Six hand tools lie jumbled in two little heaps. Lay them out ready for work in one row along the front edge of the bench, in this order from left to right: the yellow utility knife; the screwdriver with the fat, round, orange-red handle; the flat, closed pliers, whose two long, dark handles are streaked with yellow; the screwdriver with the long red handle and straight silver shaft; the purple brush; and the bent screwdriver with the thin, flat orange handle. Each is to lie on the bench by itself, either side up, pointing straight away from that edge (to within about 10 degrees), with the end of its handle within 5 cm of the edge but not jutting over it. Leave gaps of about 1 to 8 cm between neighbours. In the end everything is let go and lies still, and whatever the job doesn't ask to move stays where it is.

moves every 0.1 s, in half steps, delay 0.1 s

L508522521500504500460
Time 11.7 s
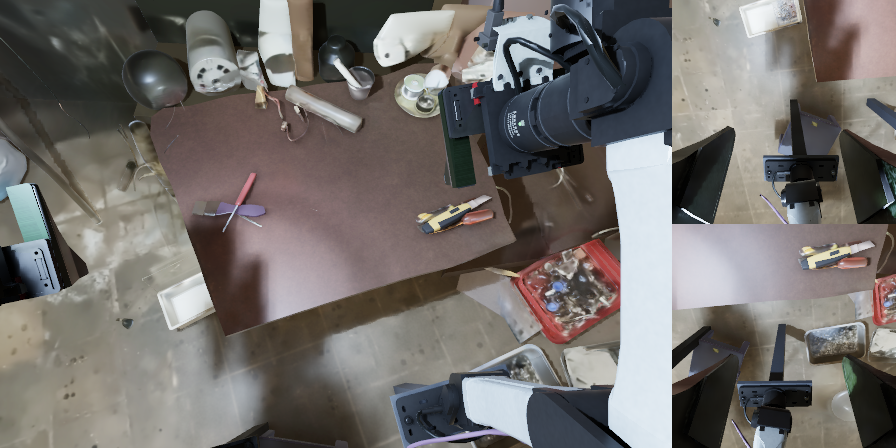C568 R545602308489589545597501522087 L418601274491587548597498522087

L514542540498508500460
L520560557498510502471
L511540547500506502494
L508542553502504502500
L507546559502504502500
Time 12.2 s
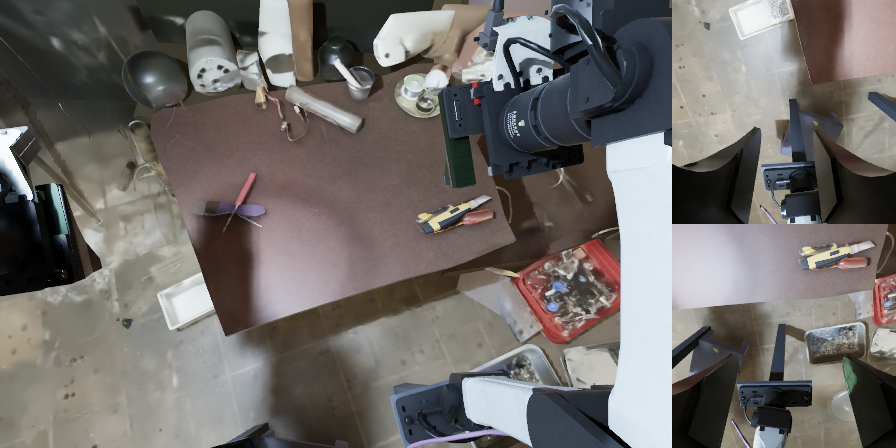C568 R545602308489589545597501522087 L422609280495589546599498515043

L515562564500506502500
L508546551
L506546553502502502500
L508546557502504504500
L515560566500508504500
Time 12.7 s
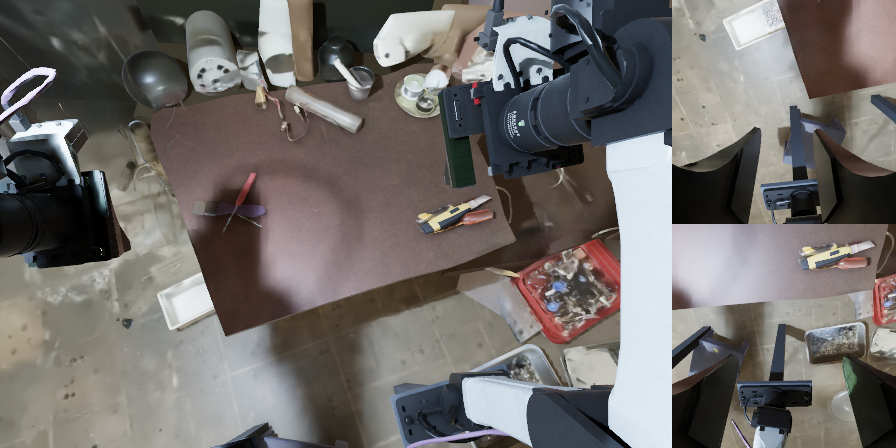C568 R545602308489589545597501522087 L424618289498589546600498509043

L510550551
L508550551500504502500
L510550553502504502500
L517562564500508502500
L513552548
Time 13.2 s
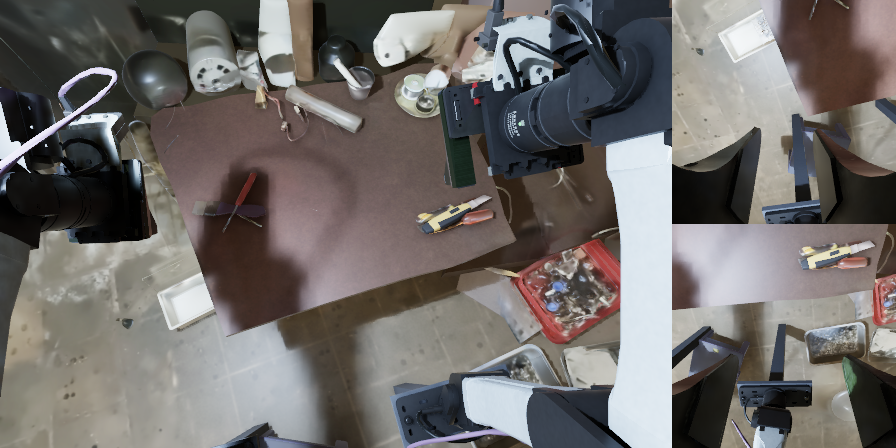C568 R545602308489589545597501522087 L428628299500589545600499503043

L511554549500506502500
L512552552502506502500
L517564562500508502500
L515554548498508502500
L513554550498508502500
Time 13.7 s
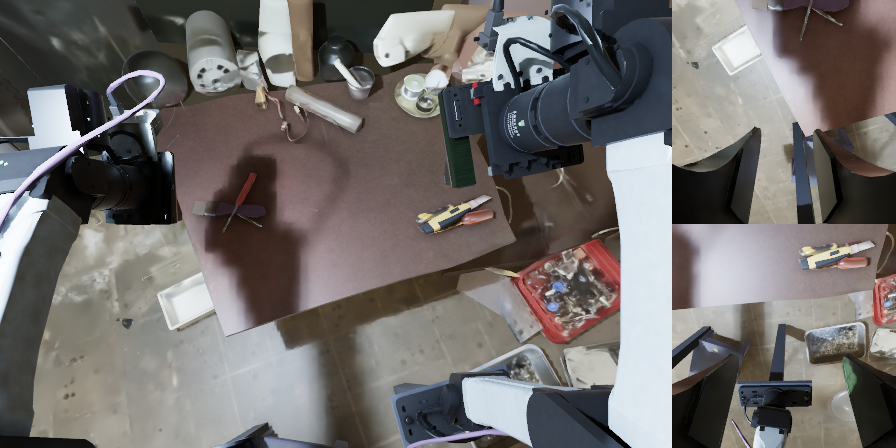C568 R545602308489589545597501522087 L431639309503590543600498498043

L514548556502508502500
L519556566502512502500
L514540556504510502500
L513534560506512503500
L515530568508512503500
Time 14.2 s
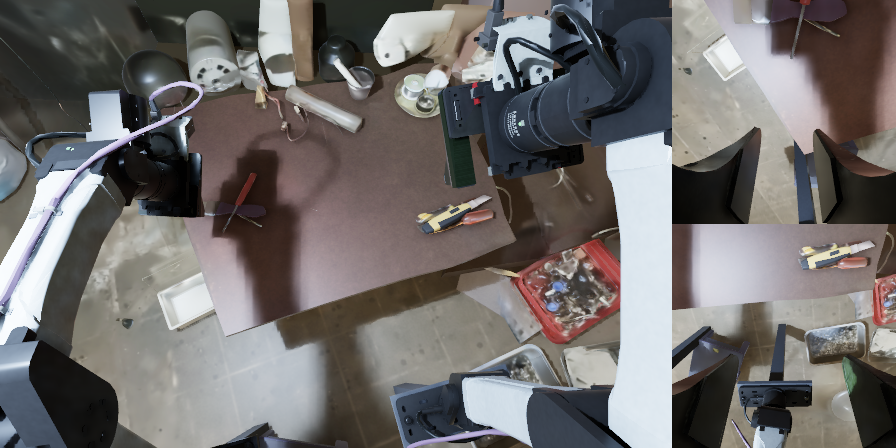C568 R545602308489589545597501522087 L435652316505592539600498493043

L519542579508514503500
L515538560506512503500
L516540556504514502500
L517540562504514502500
L522548577506516503500
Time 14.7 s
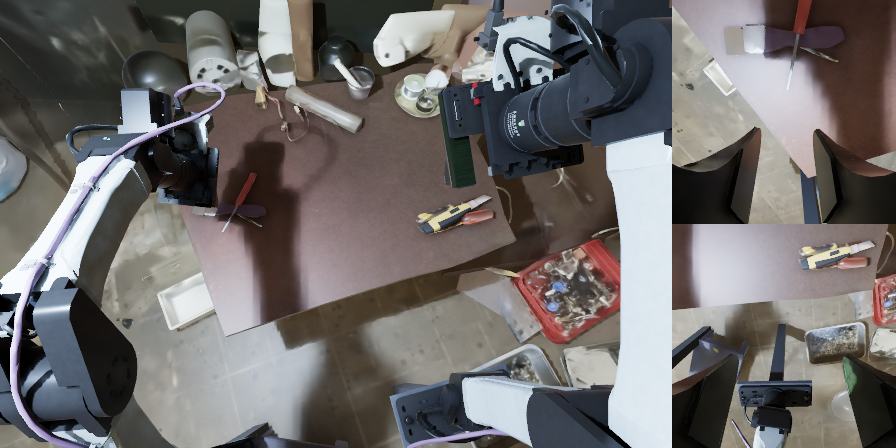C568 R545602308489589545597501522087 L437660326506592539599499487043

L520540557504514500500
L520544553502514500500
L520544557502514500500
L523548567504516498500
L523546549502514498500
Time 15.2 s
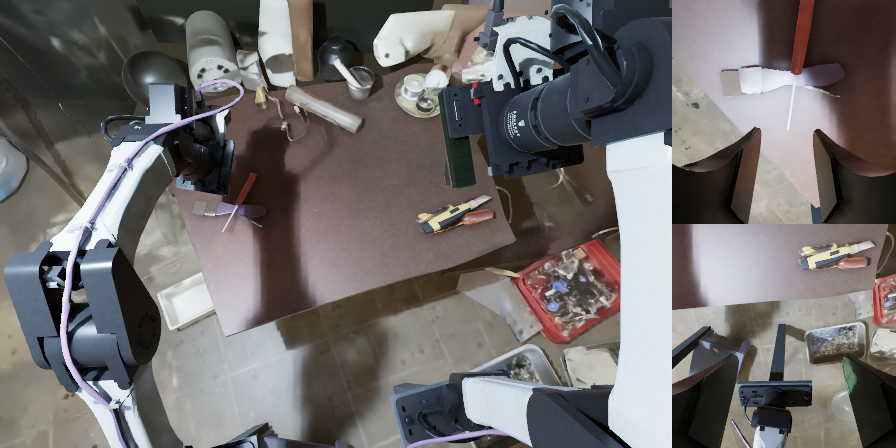C568 R545602308489589545597501522087 L440670337507591540598500481043

L522544535500514498500
L517538530502512498500
L516532534504512498500
L515532528502510498500
L515528526502510498500
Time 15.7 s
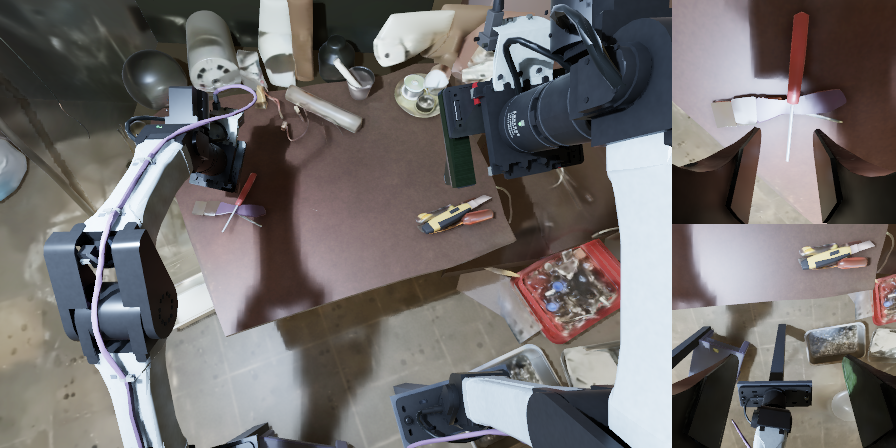C568 R545602308489589545597501522087 L442678343509592539597501476043

L516524522502510498500
L514522520502510496500
L514522520502508496500
L514522520502508496500
L512522519502508498500
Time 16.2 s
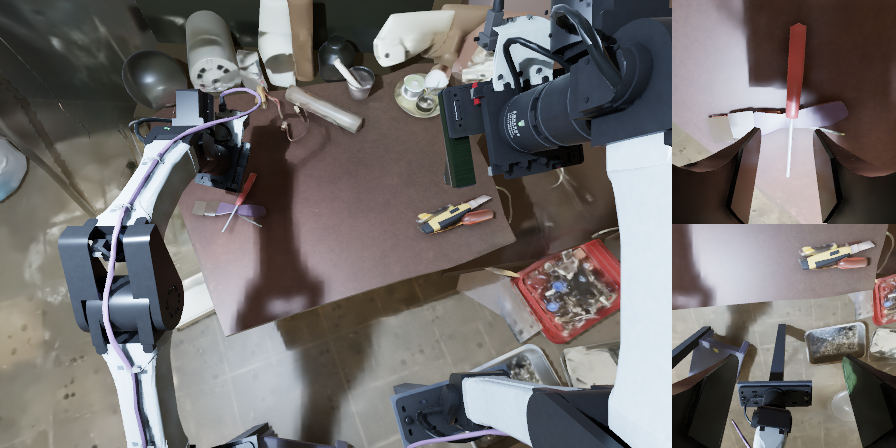C568 R545602308489589545597501522087 L442682345510592539597500474043

L512516515500508498500
L513512513500508498500
L511508509500506498500
L511508505500506498500
L512508503498506498500
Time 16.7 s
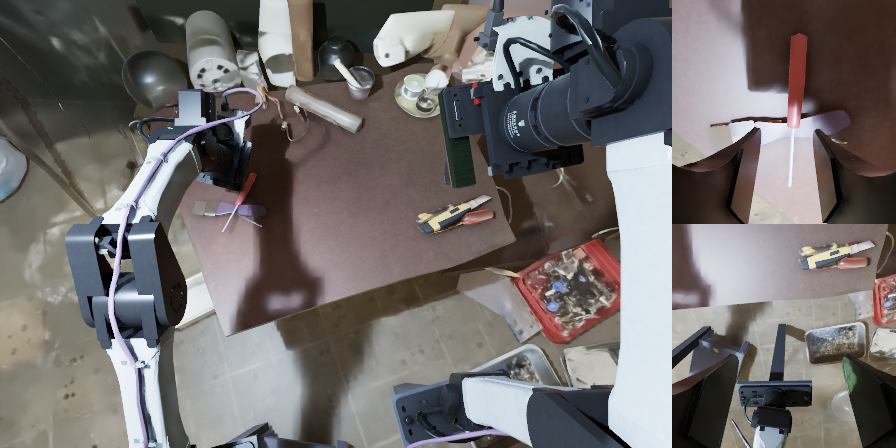C568 R545602308489589545597501522087 L443683347510591540596501473043

L512510503498506498500
L510508503
L506508497
L503504494
L500502496
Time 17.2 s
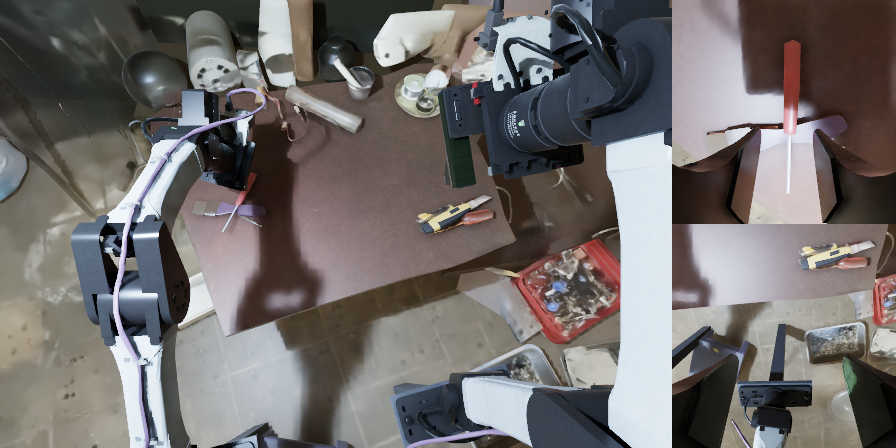C568 R545602308489589545597501522087 L444684348512591540596500471043

L498500496
L498500496
L498502496
L498502496
hold
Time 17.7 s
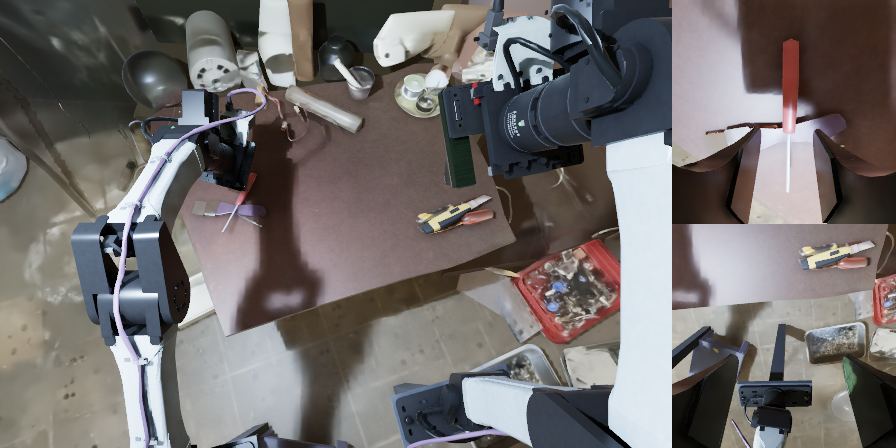C568 R545602308489589545597501522087 L444684347512591539595500470043

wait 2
L504528504502500498500
L507556509504502498500
L507574509
L506582505
L506564503
L505540509
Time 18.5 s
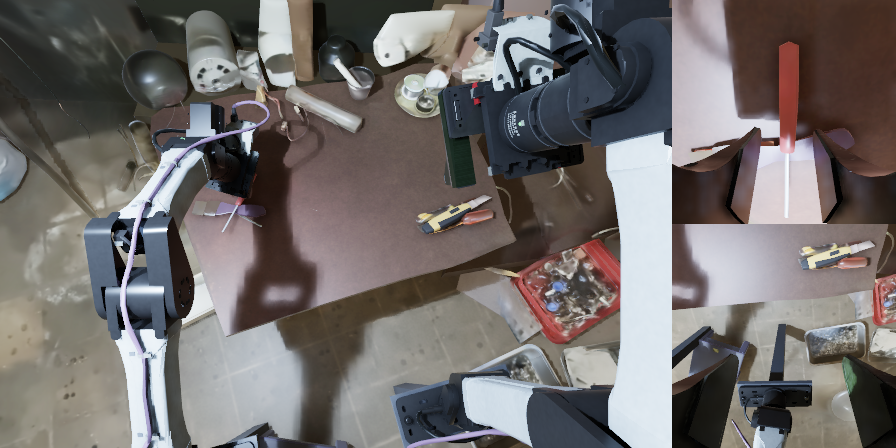C568 R545602308489589545597501522087 L444694347513592538595499470043

L505520511508502501500
L505514511506502501500
L506514505
L504514502
L504512502
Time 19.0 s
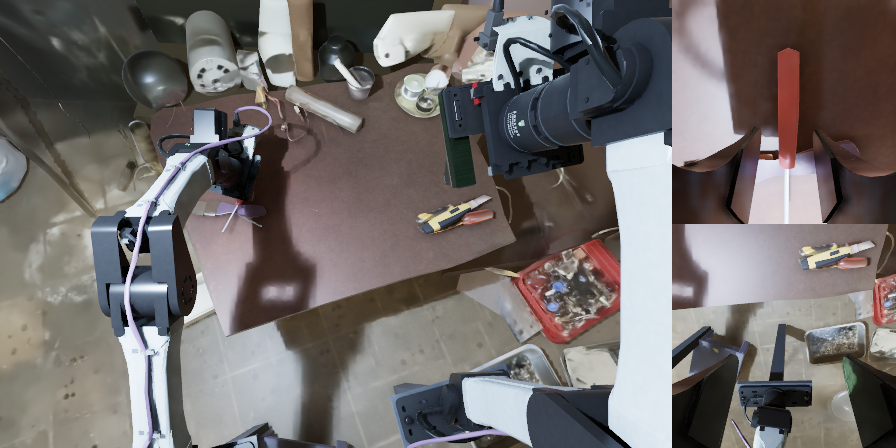C568 R545602308489589545597501522087 L445697347513591538595499470043

L504508504
L504506504
L504506502
L502508500
L500506498
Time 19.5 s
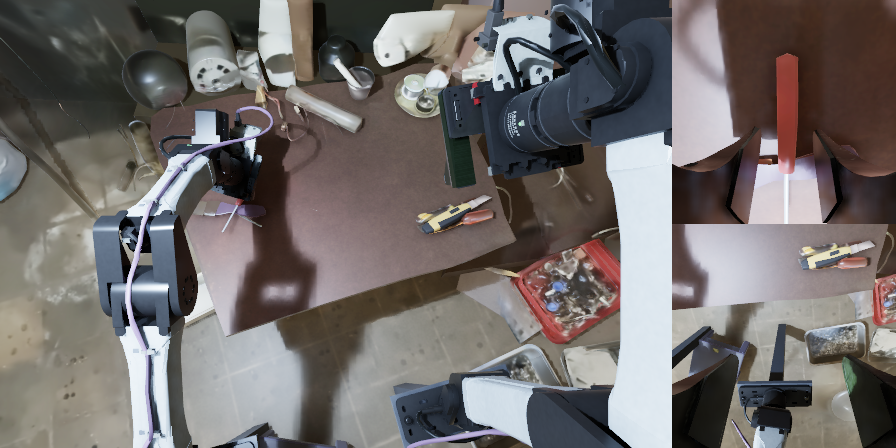C568 R545602308489589545597501522087 L445698348513591540595500469043

L500504498500500500460
L498502498500500500460
L498502498500498500477
L498500496500498500486
L498500496498498500486
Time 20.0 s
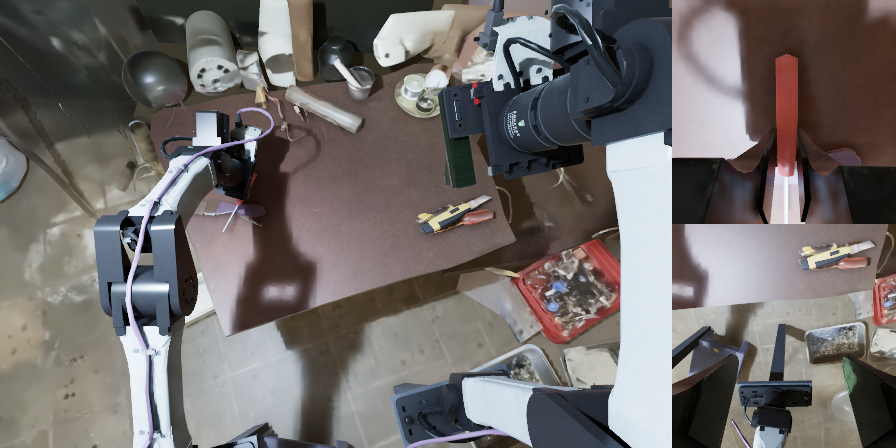C568 R545602308489589545597501522087 L445698349513590541595500469016

L499500494498498500486
L499478494
L499456494
L499424494
L498392496
L500394500
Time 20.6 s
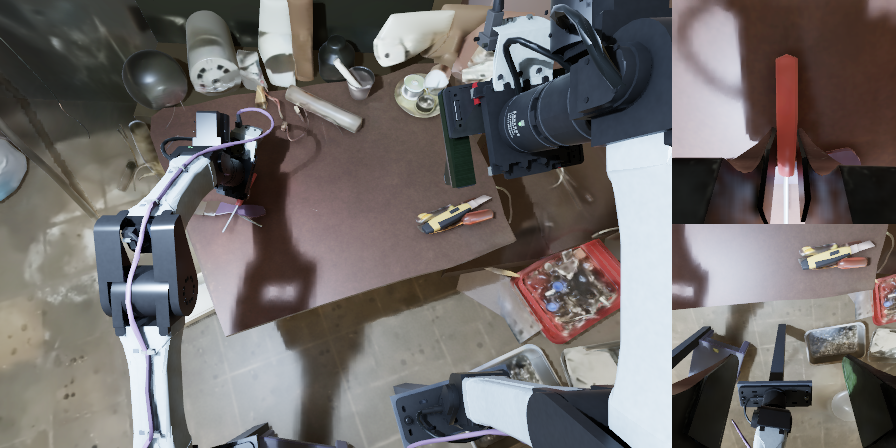C568 R545602308489589545597501522087 L445698347513591539595499469016

L499398512506500499490
L500408522512500499490
L499416524512498499490
L499418526514498500490
L499418528514500500490
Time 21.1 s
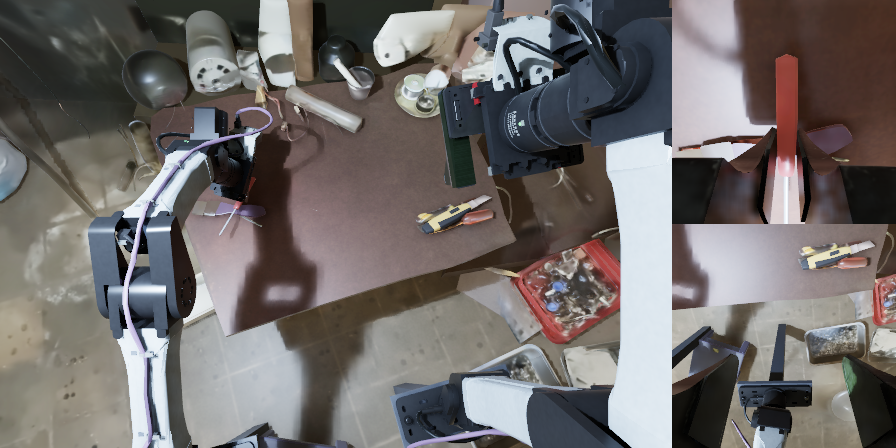C568 R545602308489589545597501522087 L445695344513593534595498469016

L499424528514500500490
L499444524512500499490
L499478508
L498508496
L499522490
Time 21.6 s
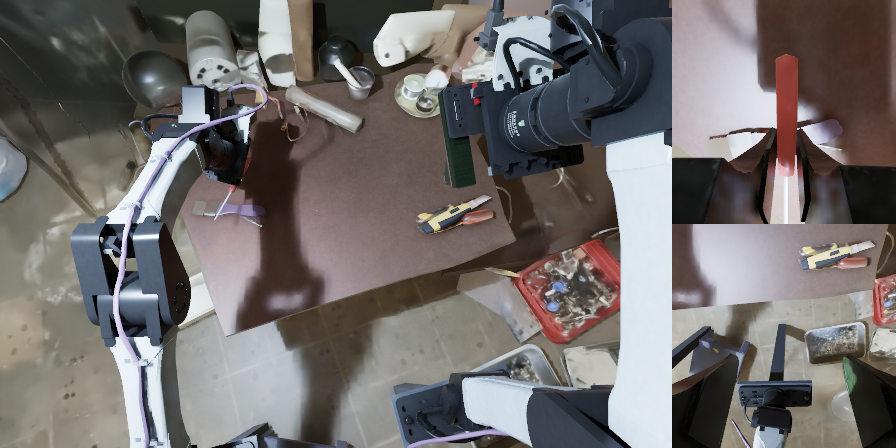C568 R545602308489589545597501522087 L445682349513590542595500469016

L499520492
L501520494
L501520494
L501520494
L499518494
L501518494
L501518494
L501518494
L517518478494514501490
L532518463492530503490
L546512453494544503490
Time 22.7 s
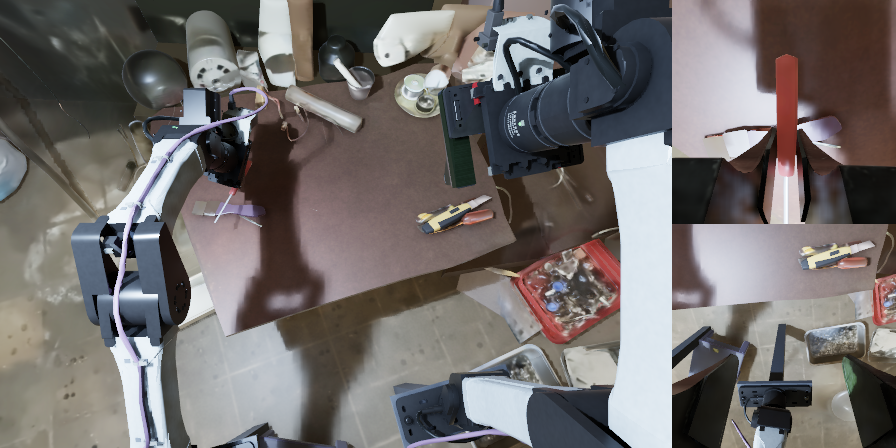C568 R545602308488589545597501522087 L446685347514591539594499467016

L555494456498554504490
L561474463504556500490
L557450474510558499490
L557436480514558498490
L556434482517558496490
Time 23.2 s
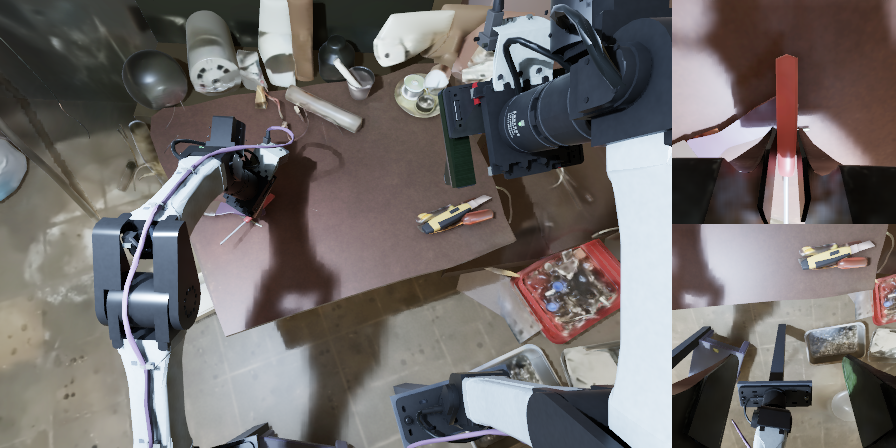C568 R545602308488589545597501522087 L455693334523594523581494441016

L559442476515558496490
L559452472513558493490
L562456471513558491490
L562454471515558490490
L563454473517558488490
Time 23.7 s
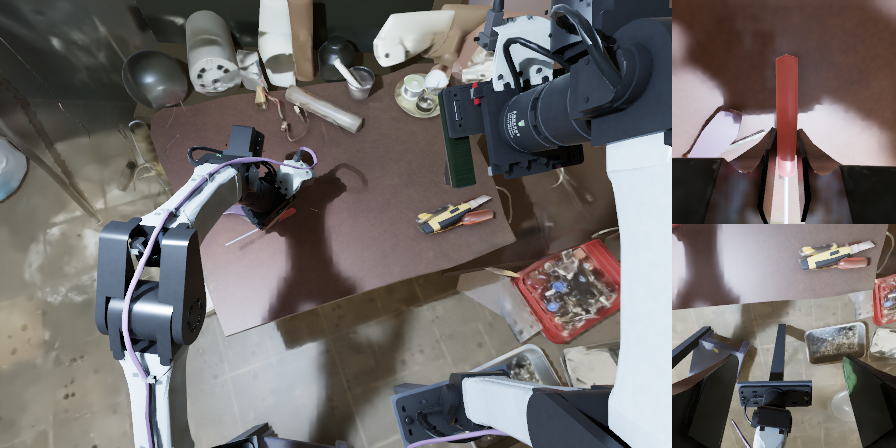C568 R545602308488589545597501522087 L465692326533593515556493418016

L567454477519558488490
L569458480520558486490
L569464478520558484490
L562476485522556482490
L551484494522550482490
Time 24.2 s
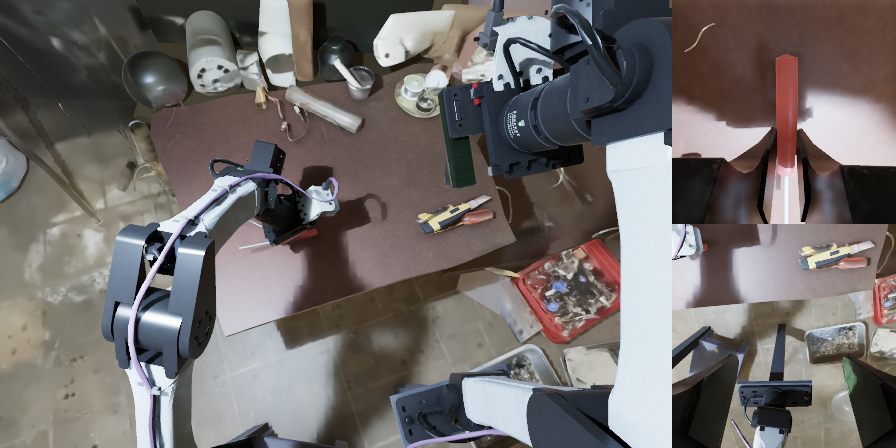C568 R545602308488589545597501522087 L476694317542591503525492404016

L540482504522540482490
L529486513520528486490
L521492514515518490490
L517496514513512493490
L513502510509508495490
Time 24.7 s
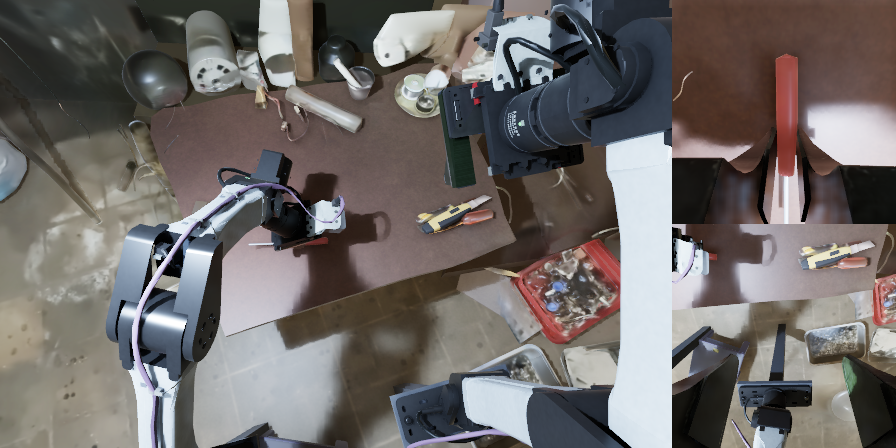C568 R545602308488589545597501522087 L480696316548588501507498400016

L511506505507506495490
L512512503504504496490
L512516499502504496490
L510516499
L510512497
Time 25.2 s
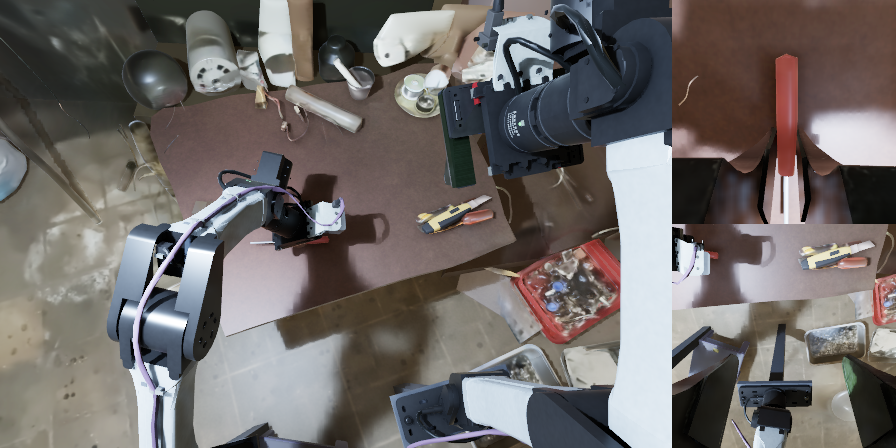C568 R545602308488589545597501522087 L481697317549587503506500400016

L510506497
L510504497
L510502497
L510502497
L508502497
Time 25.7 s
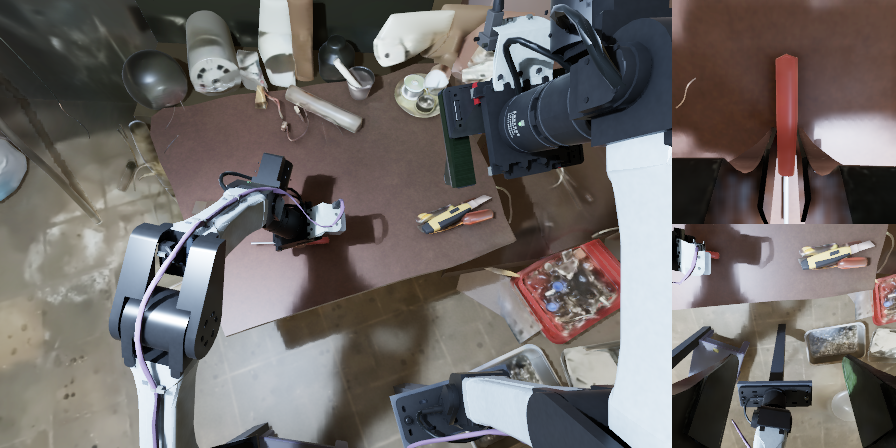C568 R545602308488589545597501522087 L481698317549587503506501400016

L506502497
hold
hold
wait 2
L498500502500500500519
L500500502500500500519
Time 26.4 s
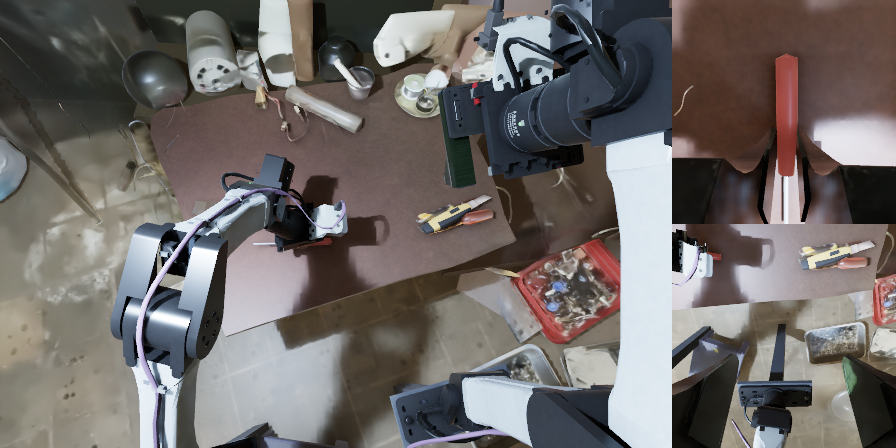C568 R545602308488589545597501522087 L482698317550586503504501400016

L500500500500500500516
hold
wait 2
L498456500
L498410498
L500412502478460498500
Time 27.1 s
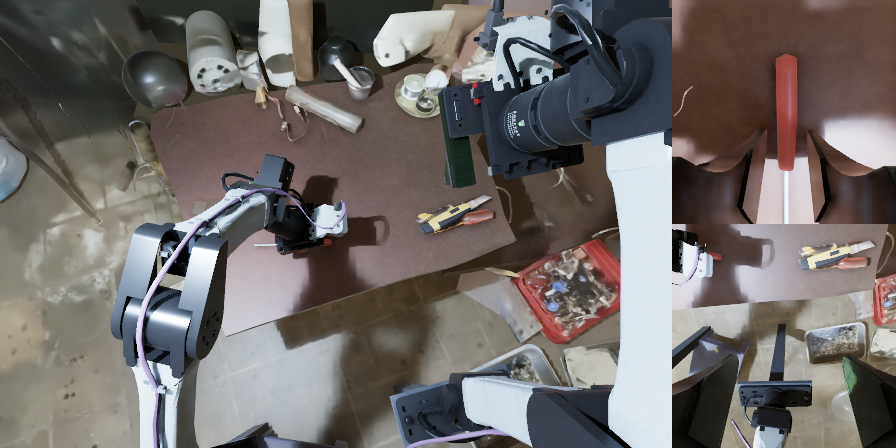C568 R545602308488589545597501522087 L482698316550586502504500400033

L501414508456418497500
L502428516440382495500
L500448504424364494500
L495472489412354492500
L492488485406348494500
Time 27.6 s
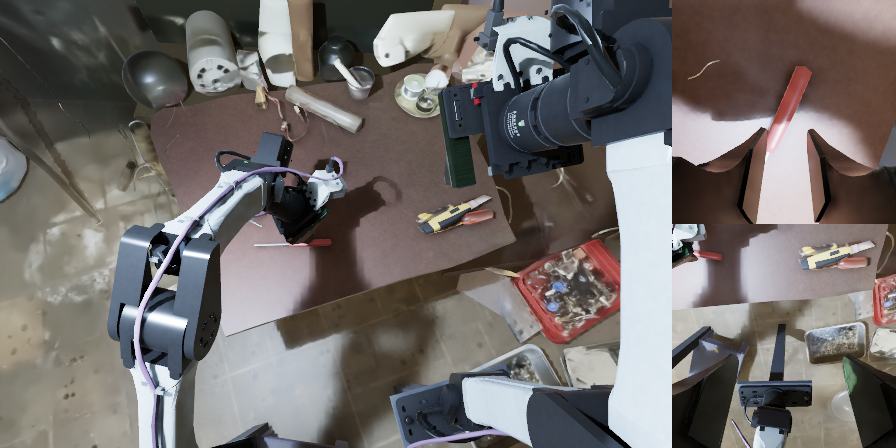C568 R545602308488589545597501522087 L484688319552585506550475417033

L492492483402348493500
L497486490404348493500
L500482498408346494500
L502480502408346494500
L502482502408346492500
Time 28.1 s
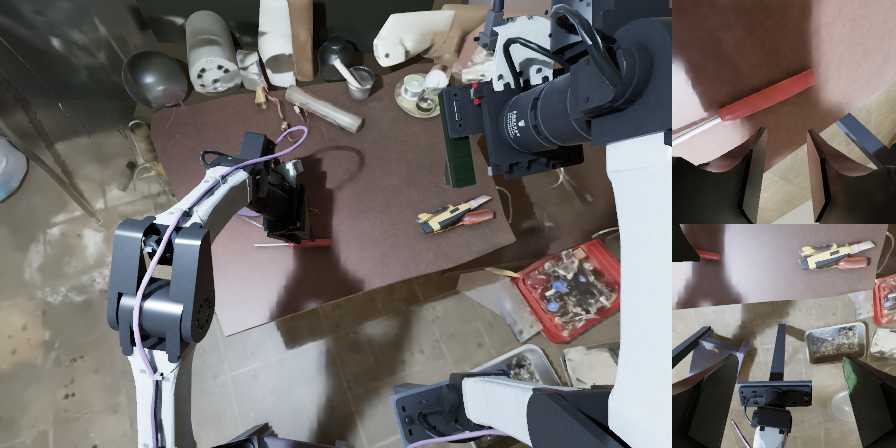C568 R545602308488589545597501522087 L483688317551586505586449506033

L500488498408346492500
L500490502408346494500
L500478516416346495500
L501460530446378512510
L500444534469412527510
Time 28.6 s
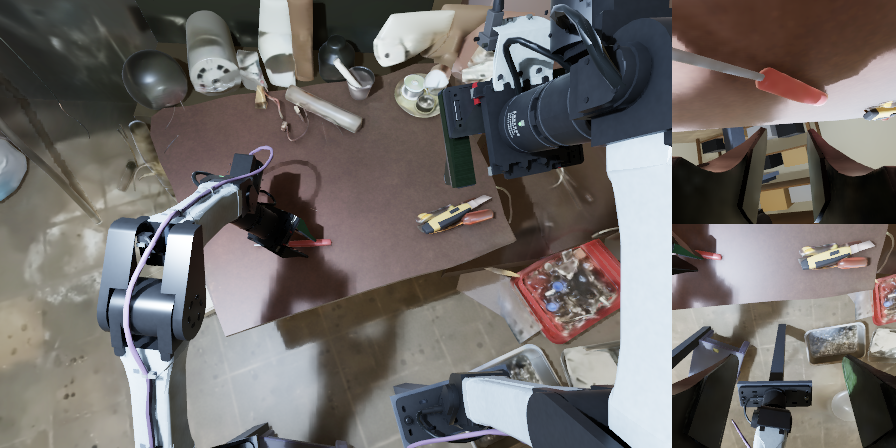C568 R545602308488589545597501522087 L484693312549587498540480590035

L495440542489440543506
L492446531494456552500
L485460523496462556500
L474472519496462558500
L464476516497462560500
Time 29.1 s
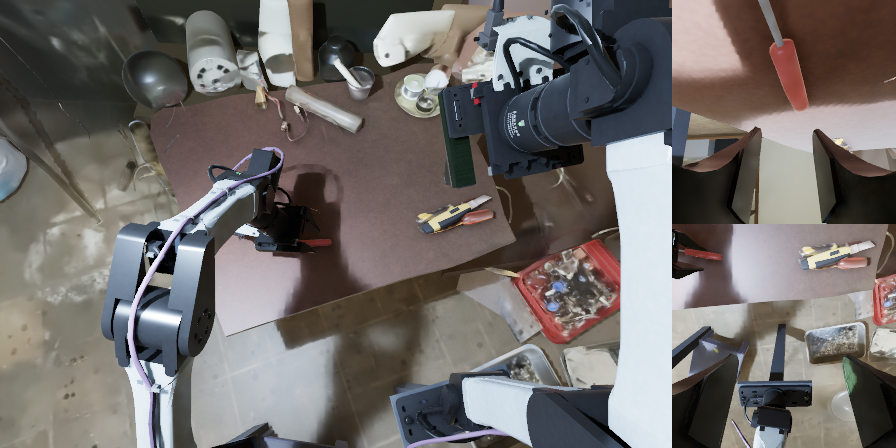C568 R545602308488589545597501522087 L487691315530595500513496599042

L460476518499462560500
L464474516503470547500
L464474512502478534500
L465476508502484522500
L471474509502488516500
